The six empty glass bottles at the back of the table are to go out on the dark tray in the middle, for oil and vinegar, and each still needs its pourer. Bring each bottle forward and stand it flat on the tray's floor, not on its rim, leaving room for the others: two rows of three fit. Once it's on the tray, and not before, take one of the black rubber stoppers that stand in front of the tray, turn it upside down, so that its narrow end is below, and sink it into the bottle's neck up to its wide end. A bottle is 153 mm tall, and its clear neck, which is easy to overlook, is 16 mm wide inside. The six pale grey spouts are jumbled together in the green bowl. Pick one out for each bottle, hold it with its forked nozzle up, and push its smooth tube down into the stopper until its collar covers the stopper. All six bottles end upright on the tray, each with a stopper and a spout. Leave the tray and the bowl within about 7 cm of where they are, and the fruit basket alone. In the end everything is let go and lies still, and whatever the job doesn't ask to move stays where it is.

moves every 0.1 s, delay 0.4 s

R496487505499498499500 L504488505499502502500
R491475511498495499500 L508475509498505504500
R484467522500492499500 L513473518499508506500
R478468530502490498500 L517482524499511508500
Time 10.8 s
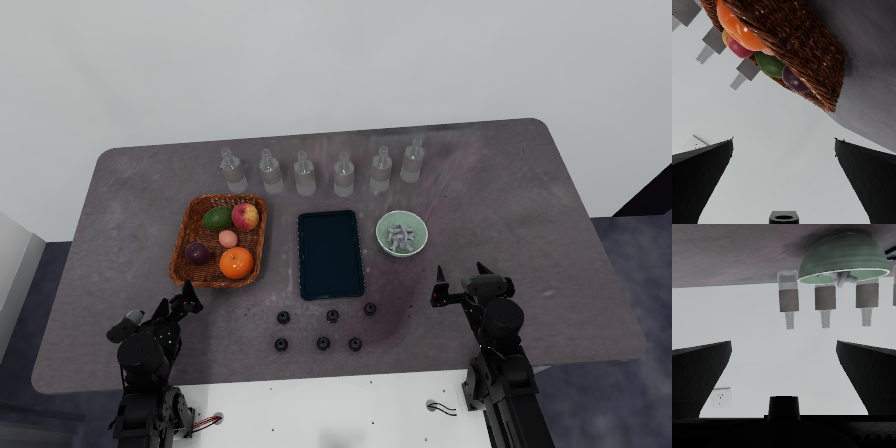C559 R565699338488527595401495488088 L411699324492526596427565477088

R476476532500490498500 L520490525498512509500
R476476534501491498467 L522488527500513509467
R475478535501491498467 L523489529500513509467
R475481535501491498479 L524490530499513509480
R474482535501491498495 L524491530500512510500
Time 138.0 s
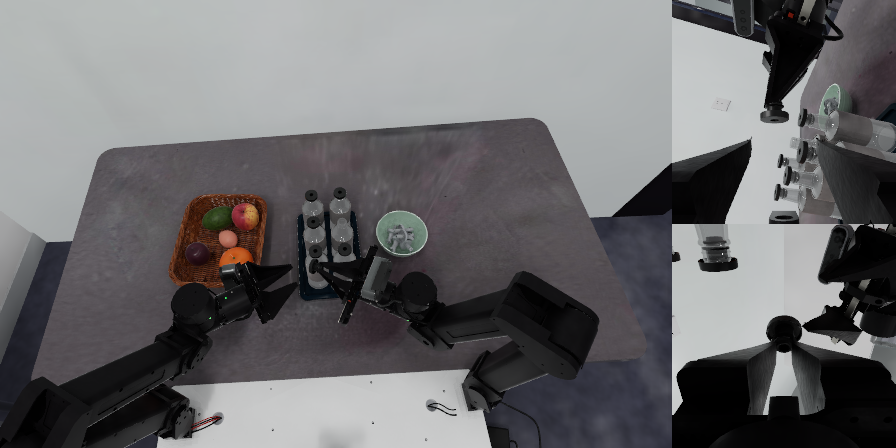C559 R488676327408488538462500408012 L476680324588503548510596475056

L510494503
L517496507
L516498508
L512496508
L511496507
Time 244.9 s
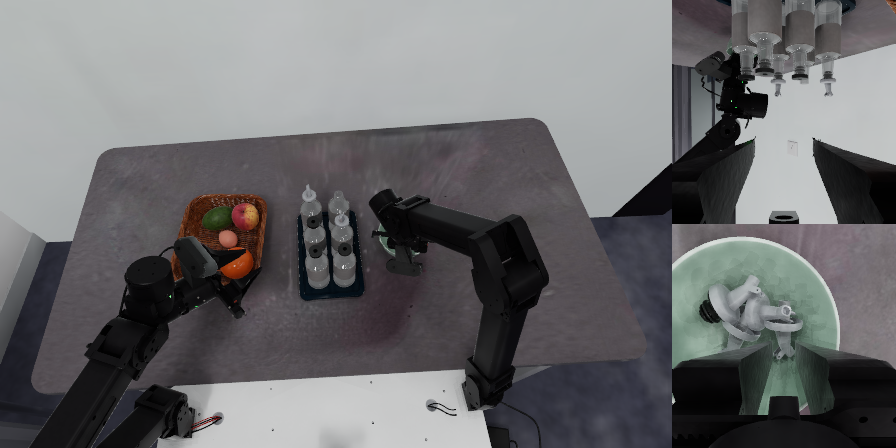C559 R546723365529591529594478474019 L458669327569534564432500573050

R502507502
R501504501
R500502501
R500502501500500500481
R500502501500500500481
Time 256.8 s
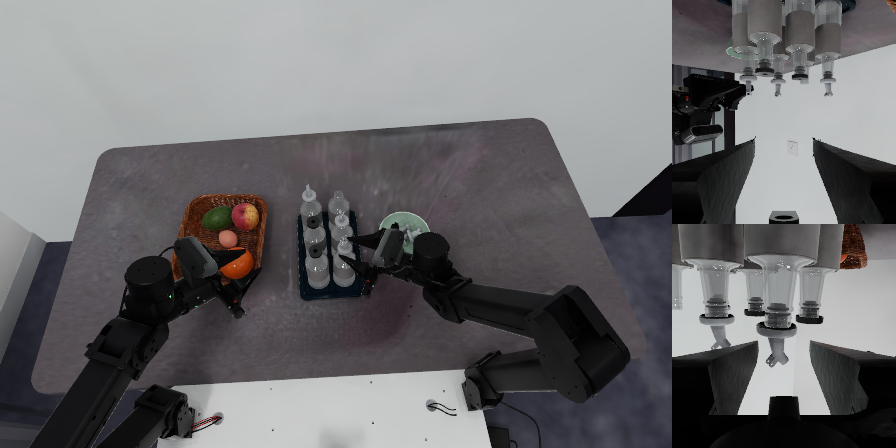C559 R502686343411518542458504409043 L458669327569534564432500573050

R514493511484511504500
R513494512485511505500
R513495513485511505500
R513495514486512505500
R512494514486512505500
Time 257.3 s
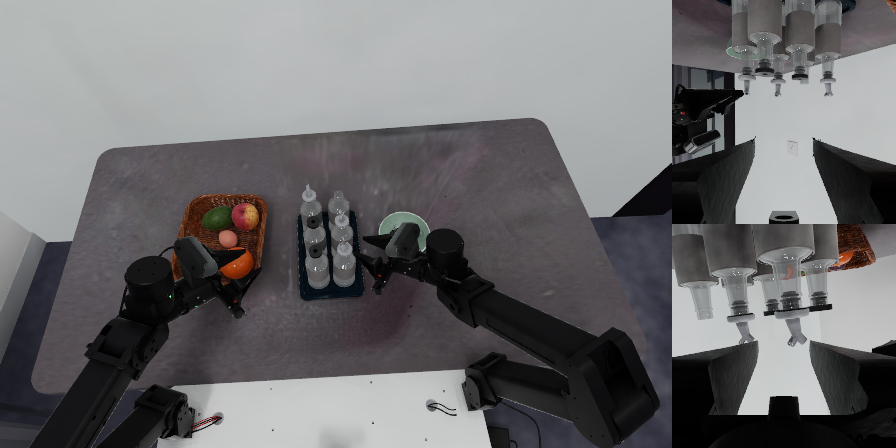C559 R510685343417528548447486416043 L458669327569534564432500573050

R512495515486513505500
R512495515486513505500
R512495515487513505500
R512495516487513504500
R511496516487514504500
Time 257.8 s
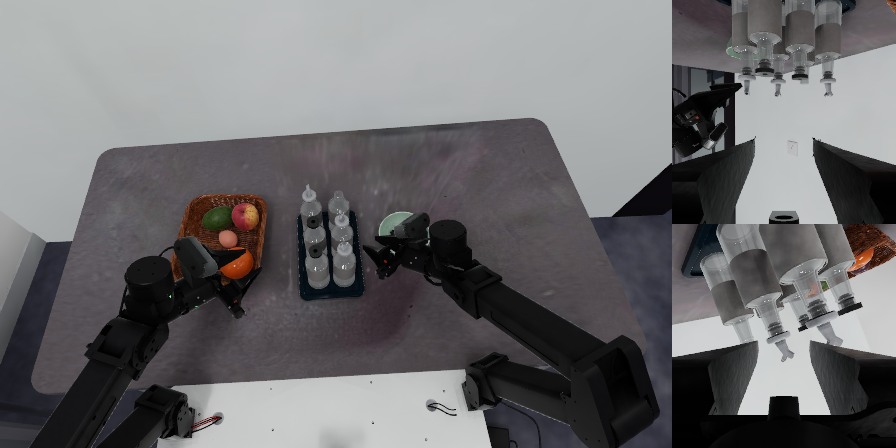C559 R516689347425542551434462435043 L458669327569534564432500573050

R511496516488514504500
R512496516488515505500
R512496517488515505500
R512496518488515504500
R511497518489515504500
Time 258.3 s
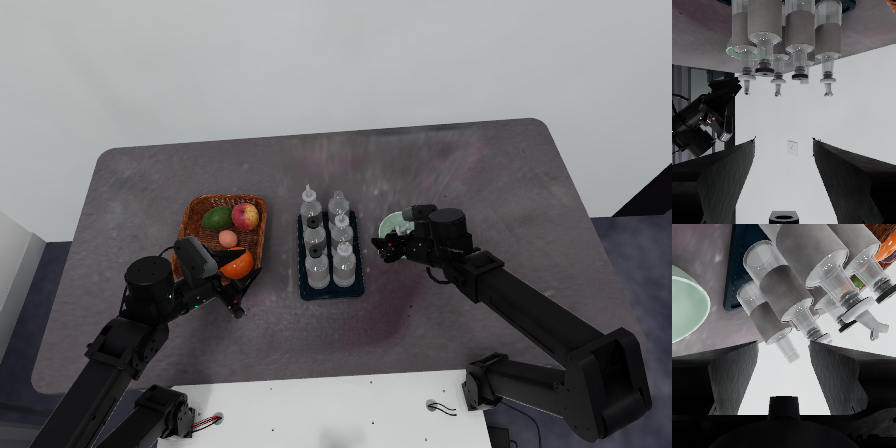C559 R521693351435556551425446462043 L458669327569534564432500573050

R512497518489516503500
R512498518489516503500
R512497518490516503485
R512498518490516503485
R512498518490517503490
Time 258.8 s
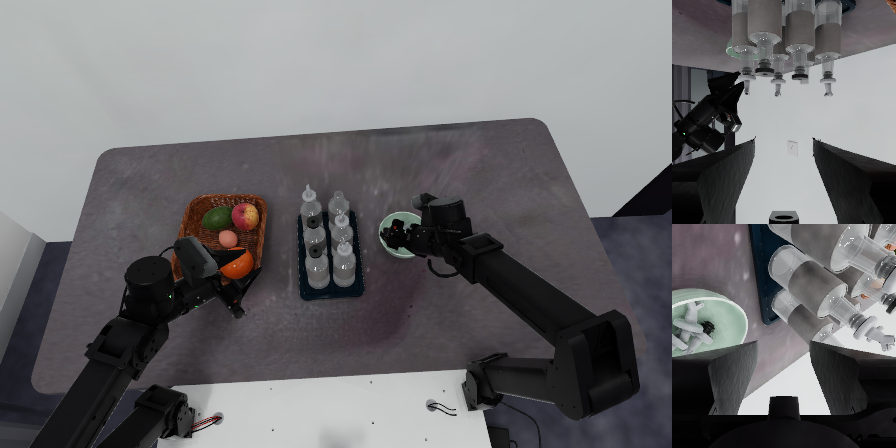C559 R527697355444568548421438496043 L458669327569534564432500573050

R513499518490517502500
R513499518490517502500
R513499519490518502500
R513500519490518501500
R514500519491518500500
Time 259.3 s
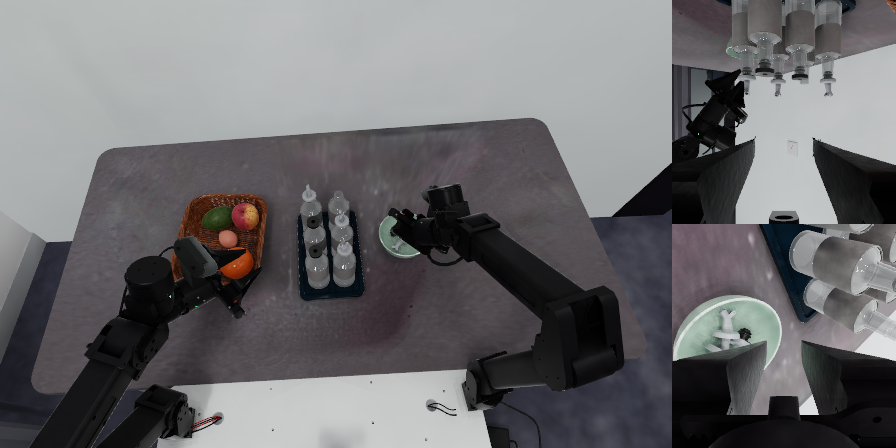C559 R532700360454579542425441529028 L458669327569534564432500573050

R514501518491518500500
R514501518491518500500
R514502518491519500500
R514502518491519499500
R515503518491519499500
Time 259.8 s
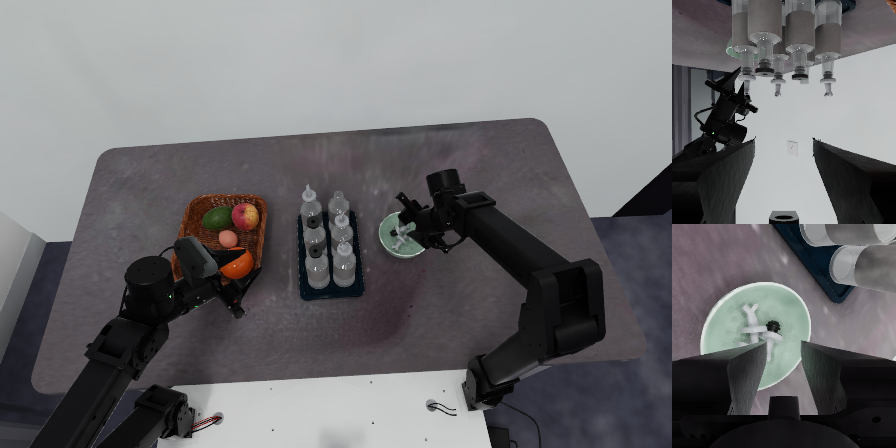C559 R538704364465588533436452560028 L458669327569534564432500573050

R515503518491518498500
R510500514496513498500
R509499513497511498500
R509499514497511498500
R510500515497511498500
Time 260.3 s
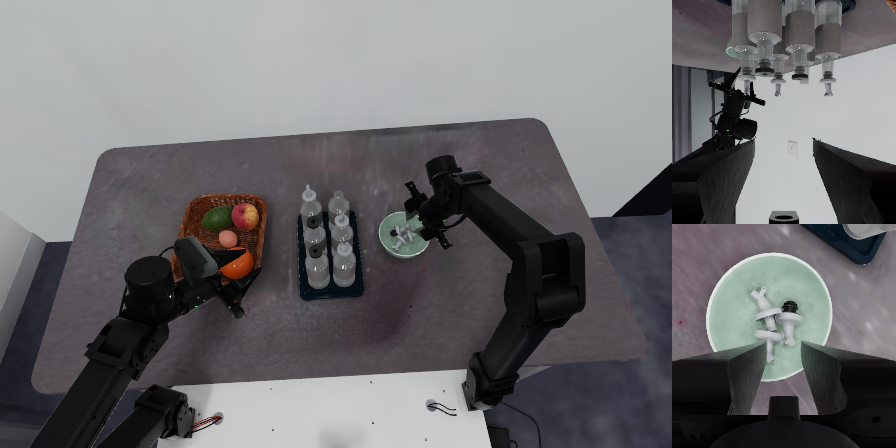C559 R543708369474594522455468583028 L458669327569534564432500573050

R508499512499509498500
R507499512499508498500
R507499513499508498500
R509500513498509498500
R508499512499508498500
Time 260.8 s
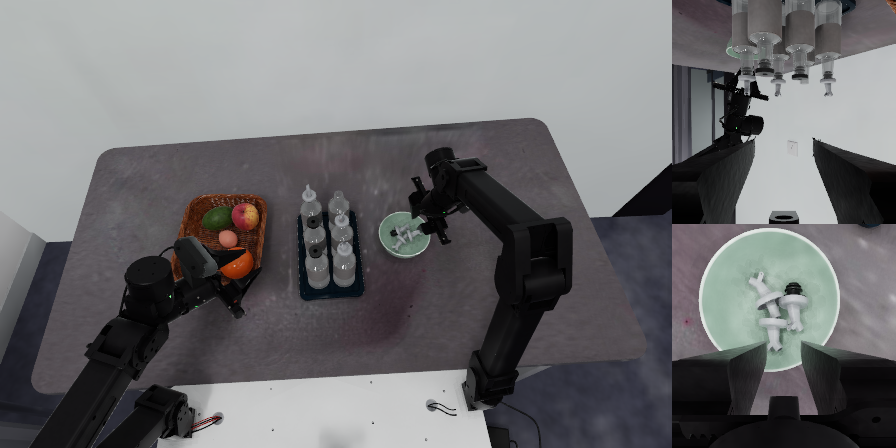C559 R547710372480597515468479592028 L458669327569534564432500573050

R506498510501506499500
R504497509503503499500
R503496509503502499500
R502496509503501499500
R502496509504501499500
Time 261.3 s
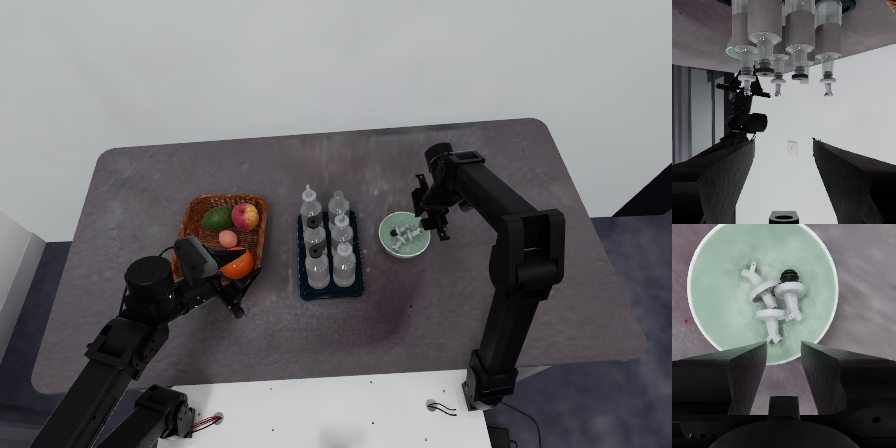C559 R549712374483598510477487596028 L458669327569534564432500573050

R503496509504501499500
R502497508503501499500
R501497505
R501499503
hold
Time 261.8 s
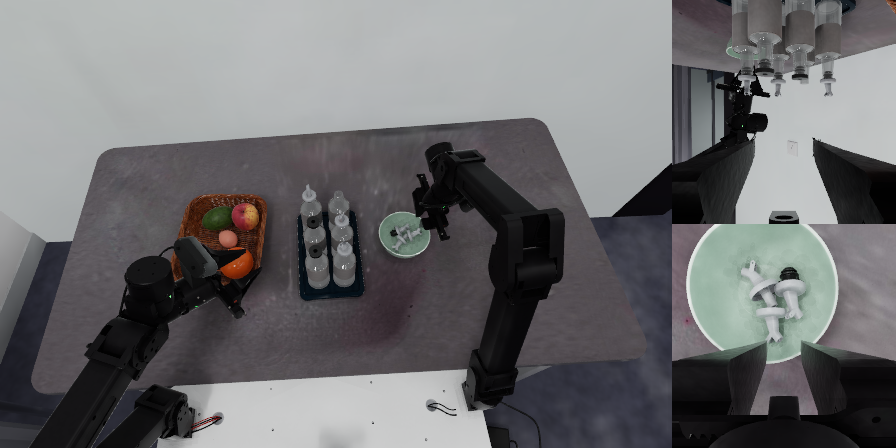C559 R549712374484598510478487597028 L458669327569534564432500573050

hold
hold
hold
R499505494503500496495
R498510488505499491495
